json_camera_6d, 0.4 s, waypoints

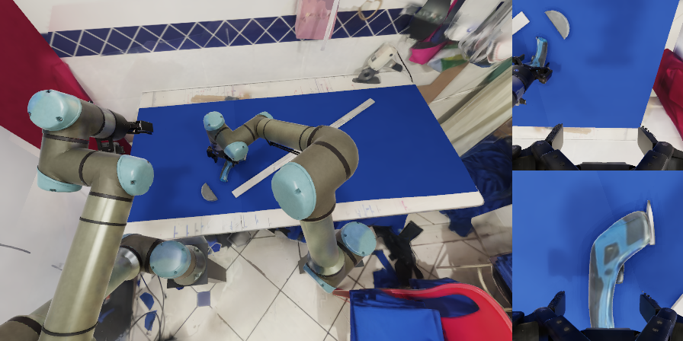R -149 -35 1101, 2 47 88, 96 24 -15, 87. L -387 -124 735, -2 -4 100, -100 10 -2, 87. Camera 1021, -2 -47 -88
{"right": {"position": [-0.149, -0.035, 1.101], "rotation": [0.279, -0.851, 0.445, 0.960, 0.237, -0.149], "gripper": 0.087}, "left": {"position": [-0.387, -0.124, 0.735], "rotation": [0.097, 0.995, 0.037, -0.995, 0.097, -0.018], "gripper": 0.087}}

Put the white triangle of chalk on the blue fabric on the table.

{"right": {"position": [-0.149, -0.045, 1.083], "rotation": [0.281, -0.851, 0.444, 0.960, 0.239, -0.150], "gripper": 0.088}, "left": {"position": [-0.387, -0.124, 0.735], "rotation": [0.097, 0.995, 0.037, -0.995, 0.097, -0.018], "gripper": 0.087}}
